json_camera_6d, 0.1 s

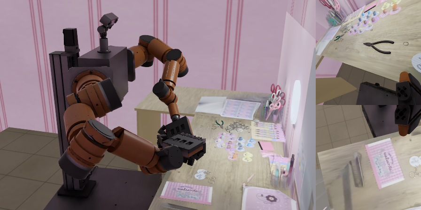R 94 249 1447, -14 85 50, -95 2 -31, 51, tips -96 -74 149, -103 -125 153, -80 -143 150, -37 -90 43, -19 -109 34. L 128 258 1740, 28 71 65, 64 36 -67, 50, tips -97 74 149, -104 121 139, -79 143 150, -37 91 43, -18 109 35. Base. Camera 856, 0 -94 -34
{"right": {"position": [0.094, 0.249, 1.447], "rotation": [0.271, 0.519, -0.811, -0.952, 0.020, -0.306], "gripper": 0.051, "thumb": [-0.096, -0.074, 0.149], "index": [-0.103, -0.125, 0.153], "middle": [-0.080, -0.143, 0.150], "ring": [-0.037, -0.090, 0.043], "little": [-0.019, -0.109, 0.034]}, "left": {"position": [0.128, 0.258, 1.740], "rotation": [0.710, -0.610, 0.352, 0.644, 0.362, -0.673], "gripper": 0.050, "thumb": [-0.097, 0.074, 0.149], "index": [-0.104, 0.121, 0.139], "middle": [-0.079, 0.143, 0.150], "ring": [-0.037, 0.091, 0.043], "little": [-0.018, 0.109, 0.035]}, "base": [0.000, 0.000, 0.000]}

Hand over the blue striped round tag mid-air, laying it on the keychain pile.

{"right": {"position": [0.094, 0.249, 1.447], "rotation": [0.271, 0.519, -0.810, -0.952, 0.019, -0.307], "gripper": 0.050, "thumb": [-0.095, -0.074, 0.149], "index": [-0.104, -0.125, 0.153], "middle": [-0.080, -0.144, 0.150], "ring": [-0.037, -0.090, 0.043], "little": [-0.019, -0.109, 0.034]}, "left": {"position": [0.121, 0.256, 1.746], "rotation": [0.713, -0.607, 0.352, 0.641, 0.361, -0.677], "gripper": 0.050, "thumb": [-0.097, 0.074, 0.149], "index": [-0.103, 0.120, 0.140], "middle": [-0.080, 0.144, 0.150], "ring": [-0.037, 0.091, 0.042], "little": [-0.018, 0.109, 0.035]}, "base": [0.000, 0.000, -0.001]}
